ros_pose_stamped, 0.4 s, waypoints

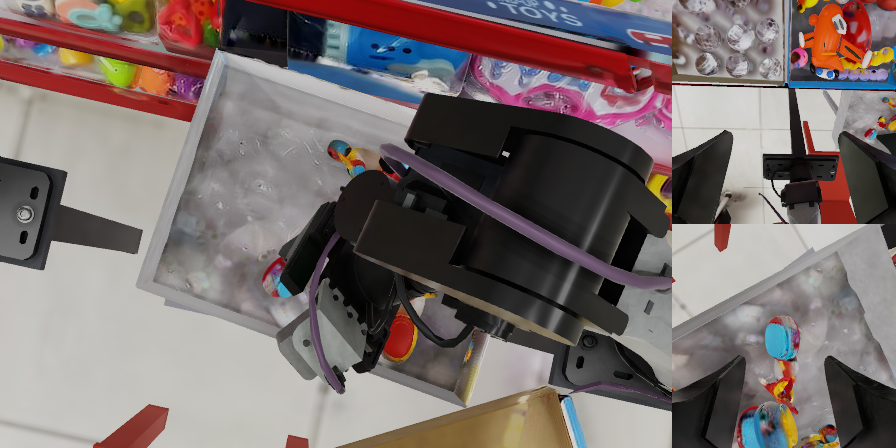R 0 -3 96, -41 63 -66, 57 74 35, 66. L 276 360 538, 45 1 -89, 3 -100 1, 87. Camera -5 5 948, 7 -2 -100, 22 -98 4
right_pose: {position: {x: -0.0002, y: -0.0029, z: 0.0961}, orientation: {x: -0.228, y: -0.882, z: -0.276, w: 0.305}}
right_gripper: {position: 0.0663}
left_pose: {position: {x: 0.2761, y: 0.3604, z: 0.5384}, orientation: {x: -0.973, y: -0.014, z: -0.231, w: 0.000}}
left_gripper: {position: 0.0870}

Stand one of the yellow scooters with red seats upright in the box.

right_pose: {position: {x: -0.0016, y: 0.0188, z: 0.0493}, orientation: {x: -0.212, y: -0.889, z: -0.276, w: 0.298}}
right_gripper: {position: 0.0673}
left_pose: {position: {x: 0.2760, y: 0.3603, z: 0.5385}, orientation: {x: -0.973, y: -0.014, z: -0.231, w: 0.000}}
